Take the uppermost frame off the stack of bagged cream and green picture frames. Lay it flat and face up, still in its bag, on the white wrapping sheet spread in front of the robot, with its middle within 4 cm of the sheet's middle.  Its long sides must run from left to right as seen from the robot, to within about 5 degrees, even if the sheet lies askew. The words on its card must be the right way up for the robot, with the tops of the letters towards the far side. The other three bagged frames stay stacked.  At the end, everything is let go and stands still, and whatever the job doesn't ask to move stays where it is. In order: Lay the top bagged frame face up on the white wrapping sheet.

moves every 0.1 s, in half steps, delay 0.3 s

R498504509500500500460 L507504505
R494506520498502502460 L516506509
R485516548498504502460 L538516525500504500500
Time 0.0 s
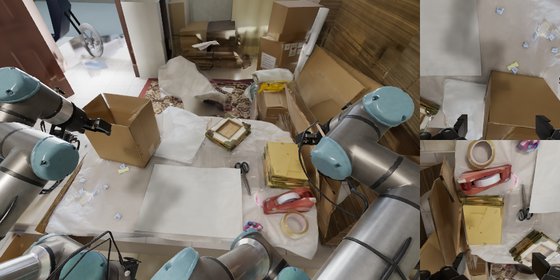C546 R584622362507588548401502511087 L399622378503588548400499509088

R475524572497506505490 L559524540500508500500
R465538611495508507460 L589538560500512500500
R454548639494512509460 L615550576500514500500
R445558668492514512471 L637560587500516500500
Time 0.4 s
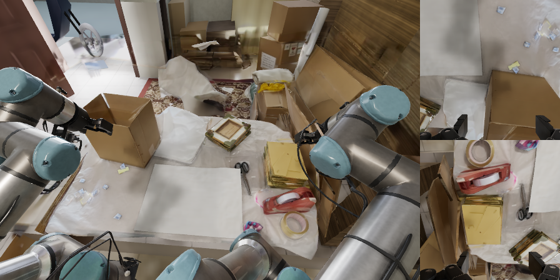C546 R583623364506588547401501512073 L401623379504588548400499509088

R438566685490516512475 L651568597500518500500
R434572696491516514478 L660574601502520500500
R433576700491518514489 L663578603502520500500
R433580702491518514500 L665582604502520500500
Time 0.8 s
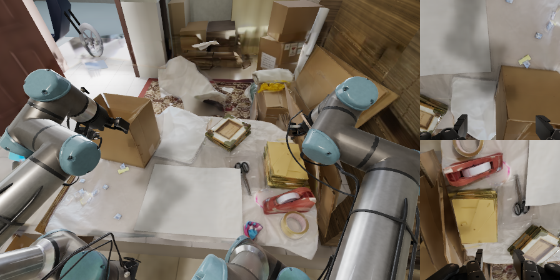C546 R578628379505589545401498516039 L413628388506588547401499514088

R434582704491518514500 L665584604500522500500
R436586704489518514500 L667588604500522500500
R438588704489520514500 L667588606500524498500
R441592701489520516500 L667592606502524498500
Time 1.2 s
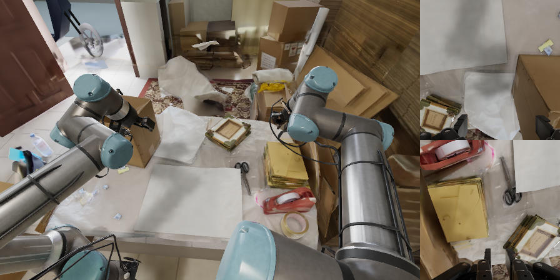C546 R571637403503591541403493523023 L432637400510588547403499523088

R443596701489520516500 L667596606502524498500
R445600698489520516500 L665600604502526498500
R449604697487522517500 L665602604502526500500
R451608697487522519500 L663608603502526500500
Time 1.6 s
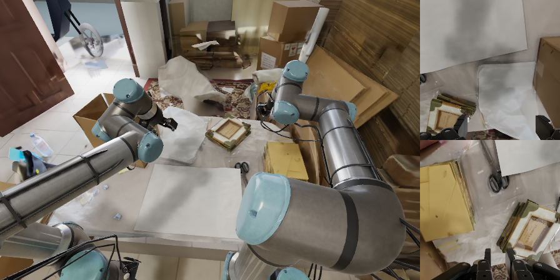C546 R564647427500593536406488531023 L452647413515588546405500532088

R454612694485524519500 L663612603502528500500
R456618692485524519500 L660616601502528500500
R459622689486524521500 L660622599500530498500
R464626682486524521500 L655626596500530498500
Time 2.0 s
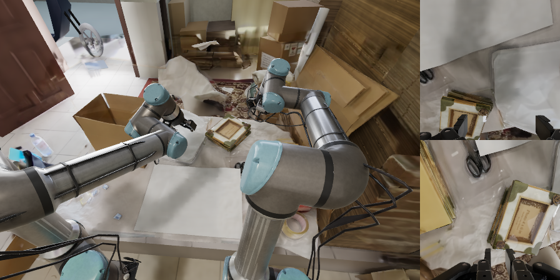C546 R558659451496595532410483540023 L472660425520587545409500541088

R469630675486526521500 L651628593500530498500
R475620654485524519500 L632620582502528498500
R481612632487522517500 L616610571502526500500
R487588600489516514500 L588588554502520500500
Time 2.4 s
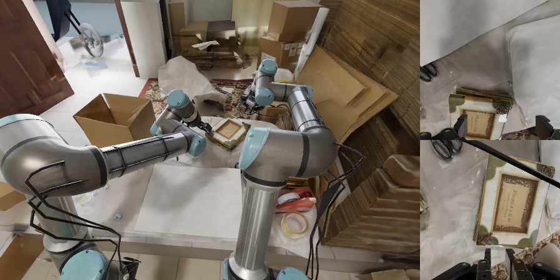C546 R553673474491596527416478550023 L490674437526587542415500552088

R490570573492512510500 L565568540502516500500
R495546546495508507500 L542544526500510500500
R495528527497504505500 L525526515500506500500
R497516515 L516514507
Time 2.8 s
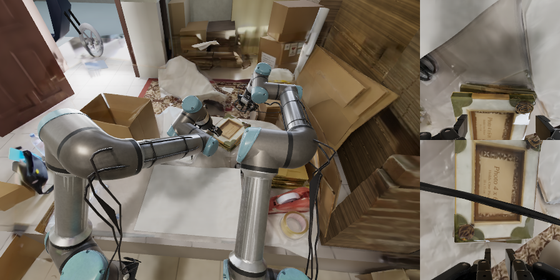C546 R551685491487596523423475559023 L504687446530587539421500561088

R497510507 L509506504
R498506502 L507502503
R498504500 L504502501
hold
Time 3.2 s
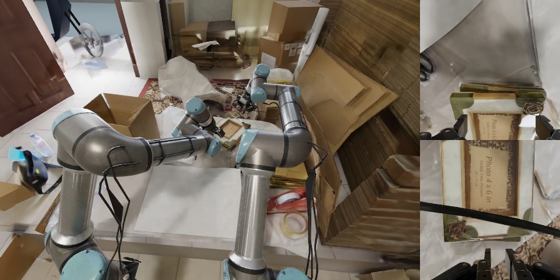C546 R551689495485596522425475561023 L508691449531587538423500563088

hold
hold
hold
hold
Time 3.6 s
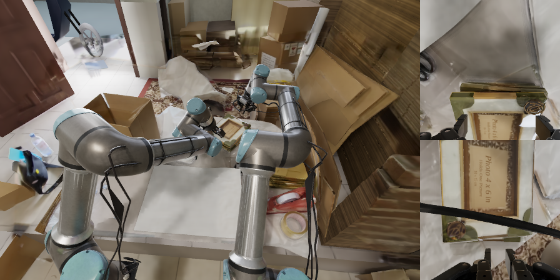C546 R550690495484596521425474561023 L509691449531587538423500564088

R500502502 L498502498498500502500
R501506504 L497506496494500503500
R502514508 L497518494488500511500
R502524512 L497528493481500516500
R503536516 L494544489470500524500
R503544518 L493554487463500530500
R503550518 L493560487457500533500
R503552518 L494560489456500535500
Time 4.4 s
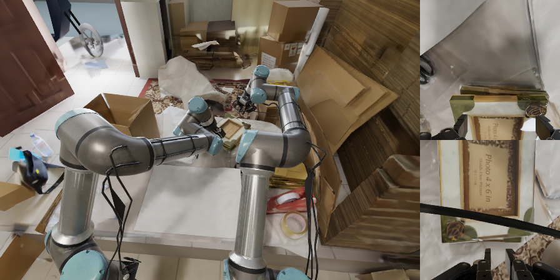C546 R551692496484597521425475561023 L509693449529589535423500564088

R503546514 L494554491461500532500
R502540512 L493546493467498529500
R504534509 L493540495472498524500
R503530507 L495534497476498521500
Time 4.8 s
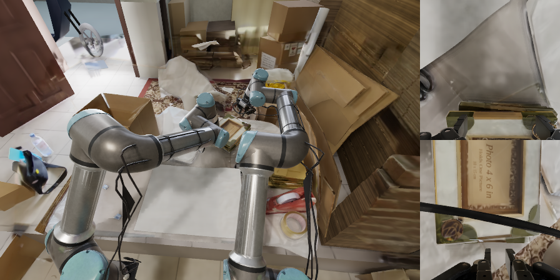C546 R551697498484597521425475561023 L509700447517597519423500564088

R503530506 L495532497477498519500
R503530506 L496532499481500516500
R503532504 L498532498486500511500
R503534504 L498532500489500508500
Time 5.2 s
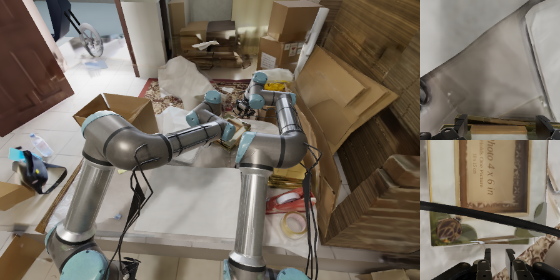C546 R551702499484596521425474561023 L508705447506600507423500564088

R500526498 L501526504495500505500
R497518494 L503518507
R494510489 L507510513
R489504488 L507506515
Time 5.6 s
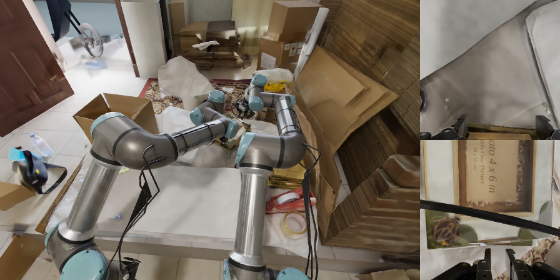C546 R551705500484596521425474561023 L508708446501600501423500564088

R489496488 L507504515
R489494488 L507502515
R492494491 L504502509
R495494493 L503500507
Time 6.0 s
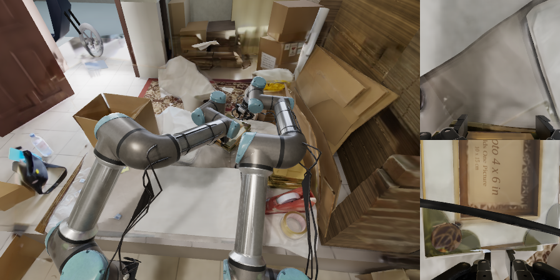C546 R551708499484597521425475561023 L509710447500600500423500564088

R492492491 L502496508
R492490491 L501490506
R489478488 L500476502
R487466484 L498464498
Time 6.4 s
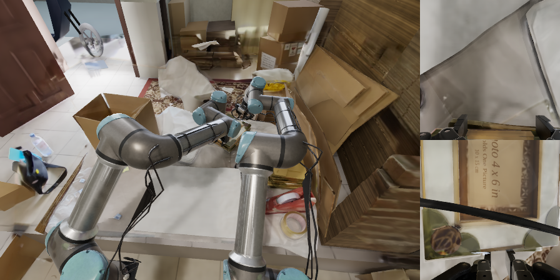C546 R550707498485596522425474561023 L510710448499600499423500564088

R483452477 L494446489
R478440470 L490430482
R475440464 L487430476
R472442461 L484434472
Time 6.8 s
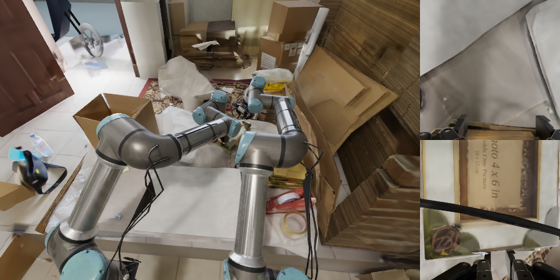C546 R550705497485596522425474561023 L509709448499600499423500564088

R475454464 L487448476
R478464470 L490458482
R481478477 L494472489
R484486483 L497480494
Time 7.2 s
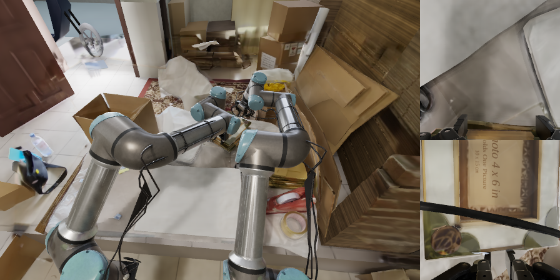C546 R549698494485596522425474561023 L508702445499600499423500564088

R488492488 L500486500
R488496490 L500488502
R488498492 L501490504
R489498494 L501490506
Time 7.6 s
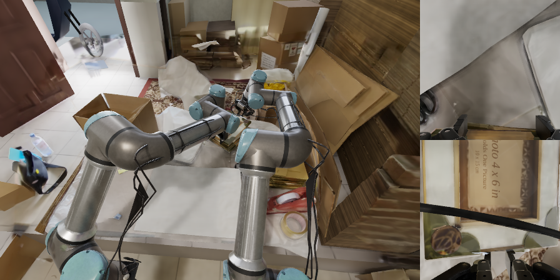C546 R548695492485596522425474561023 L507699442499600499423500564088

R489498494 L503492506
R489498494 L503492506
R489498494 L503492506
R489498494 L503492506
R489498494 L503492506
R489498494 L503492506
R489498494 L503492506
R489498494 L501492506
R487498486498502500500 L498490500
R486496478 L493490495502502498500
R481494457498508500500 L478486480502508498500
R480490437498514500500 L465484466502514498500
R471486406500520500500 L445482448502522498500
R465486381500526500500 L430480432502526498500
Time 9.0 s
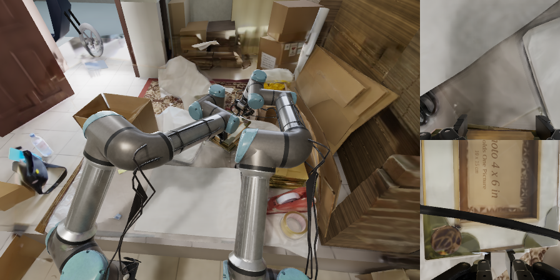C546 R547695491485596522426475562023 L506699441499600499423500564088

R459486351500534500500 L414480415502534498500
R453486330500538500500 L404482403502538498500
R448490315500542502500 L396484396502542498500
R444492305500544502500 L393488392502544498500
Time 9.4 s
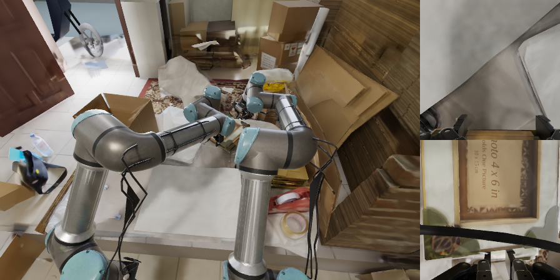C546 R545694482487597523431475568023 L500697435499600499429500570088

R441496302500544502500 L395492392502544498500
R440500298500544500500 L397496392502544498500
R438504298500544500500 L400500393502544498500
R436508298500544500500 L402504395502544498500
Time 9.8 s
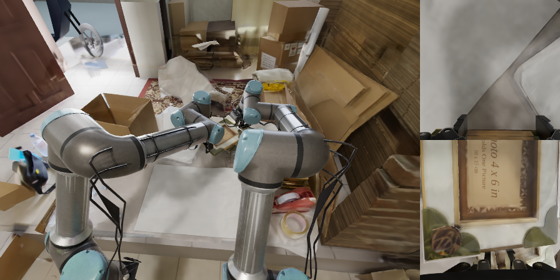C546 R540692461491596525443475578023 L488696423499600499442501581088

R434512299500542502500 L406508396502544498500
R433516301500542502500 L409512398504544497500
R431522302500542502500 L413518399502542498500
R429528304500542502500 L415524400502542498500
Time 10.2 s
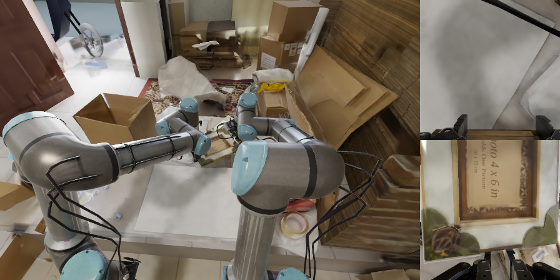C546 R534693438496596526459475588023 L475696410499600498458501591088

R430534306500542502500 L420532403502542498500
R428540306500542502500 L422538405502542498500
R428552310500540502500 L427548406502542498500
R427560313500540500500 L431556407502540498500
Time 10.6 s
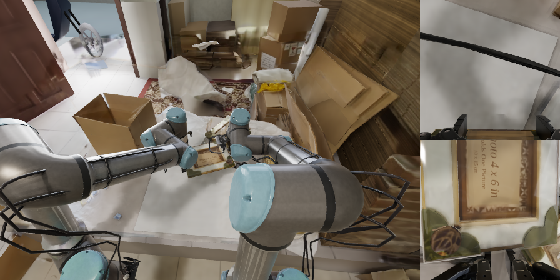C546 R526695414501596526476475594023 L464699397499600499474501597088

R430576326500536500500 L438570414502538498500
R434586338500534502500 L444582419502536498500
R443596364500528502500 L456592433501530496500
R450600390500522502500 L467598445501524496500
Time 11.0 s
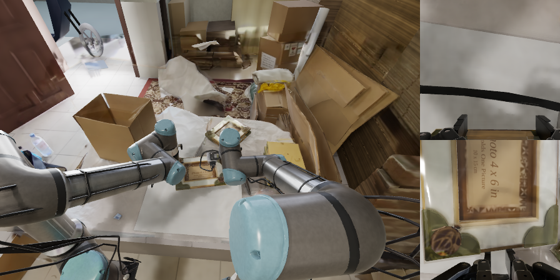C546 R518701392505597526492475596023 L454705386498600499491501600088

R462594422500516502500 L478592461501518496500
R471588447500510502500 L488588472502512498500
R481572467500506502500 L497572482502508498500
R486558480 L502558489
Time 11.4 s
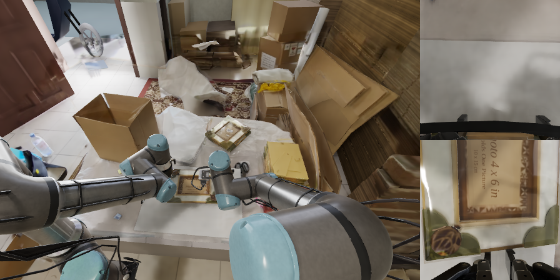C546 R512712375509597525505475597023 L447716377499600499504501600088

R490544490 L503544495
R491534496 L506532499
R493522497 L506520499
R496512499 L504512501
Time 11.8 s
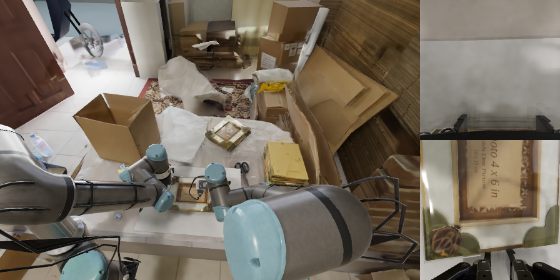C546 R510722370510597524508475597023 L446725375499600500508500600088

R498506500 L502506502
R500502500 L500502502
hold
hold
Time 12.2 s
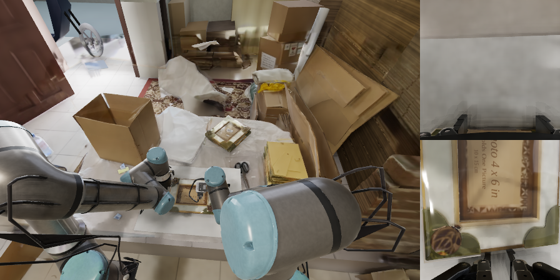C546 R510725369510597524509475596023 L445728374499600500509500600088

hold
hold
hold
R506498501 L494500499
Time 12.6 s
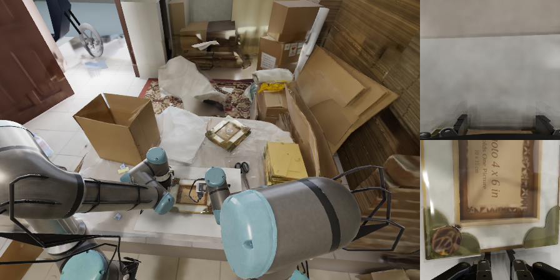C546 R510725369509597524508475596023 L445729375499600500509500600088

R514498499 L486500501
R526490499 L474490501
R536480497 L464482503
R540454498502500500540 L458454502
R542430496502500500540 L456432503
R542402496502500500540 L456404503
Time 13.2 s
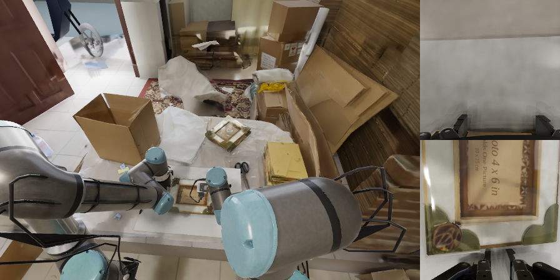C546 R511725369509597524508475596023 L444728375500600500509500600088

R542382496500500500540 L458382504
R538380497500500500540 L462382503
R534384497500500500540 L465386501
R526408499500500500529 L471410499
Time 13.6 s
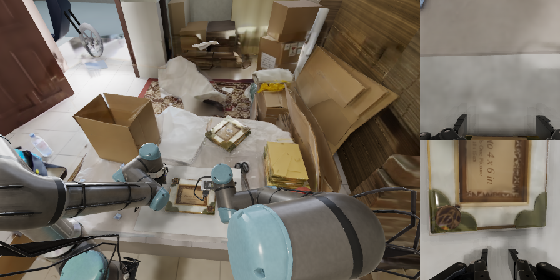C546 R516718368509597525508475596037 L439721375500600500509500600088

R520428498500500500525 L478430500
R514454499500500500522 L485454499
R508472500502500500511 L490472500
R506484501 L494484499
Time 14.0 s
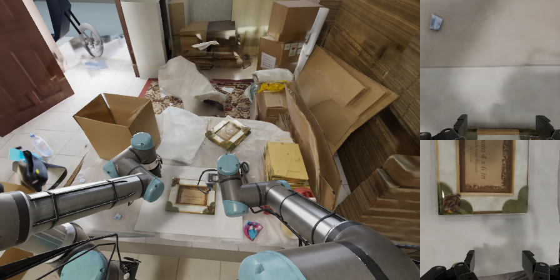C546 R520705368509597524508475596071 L436708376500600500509500600088

R504490501 L496492501
R502494502 L498496500
R502496502
hold
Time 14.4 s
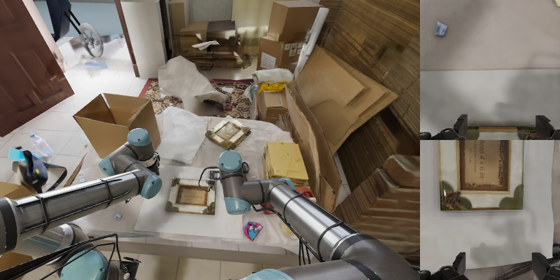C546 R521701368509597524508475596087 L434704376500600500509500600088

hold
hold
hold
hold
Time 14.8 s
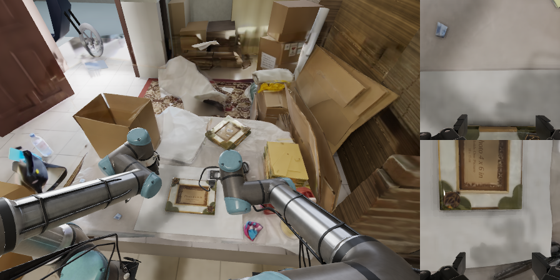C546 R521700368509596525508474596087 L434703376500600500509500600088

hold
hold
hold
hold
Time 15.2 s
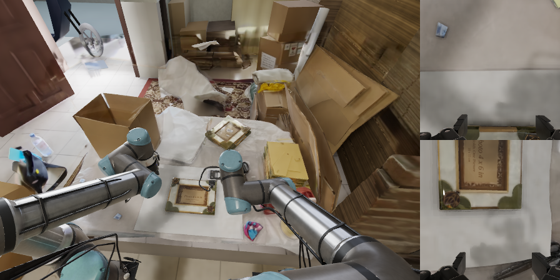C546 R521700368509596525508474596087 L434703376500600500509500600088

hold
hold
hold
hold
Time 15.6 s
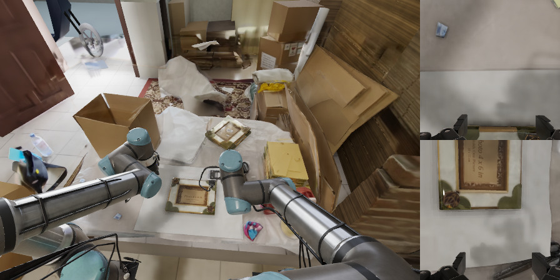C546 R521700368509596525508474596087 L434703376500600500509500600088

hold
hold
hold
hold
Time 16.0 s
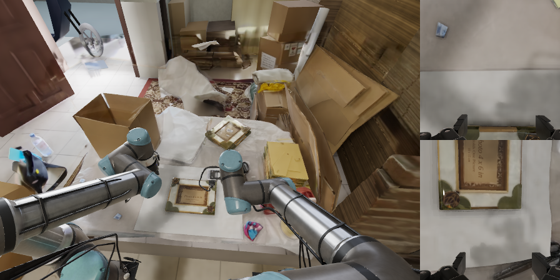C546 R521700368509596525508474596087 L434703376500600500509500600088

done
